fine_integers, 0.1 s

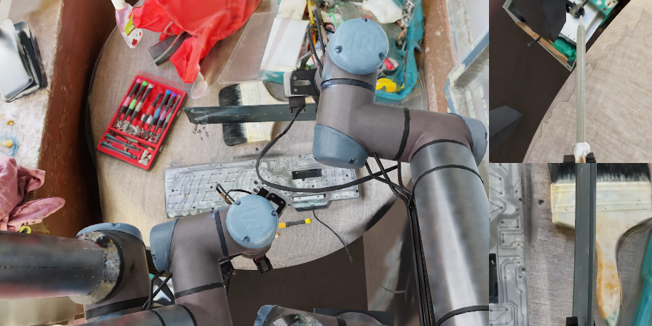R 467 -126 168, 17 2 -98, 98 9 17, 7. L 200 4 37, 1 0 -100, 88 47 1, 9. Camera 81 -6 976, 31 4 -95, 4 -100 -2
46713,-12587,16778,20388,22279,1972,655,19982,389,3718,16142,26910,87,944

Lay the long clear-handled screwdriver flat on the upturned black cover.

46523,-12420,16298,20031,21659,2840,38,23192,3778,9060,16144,26891,59,24
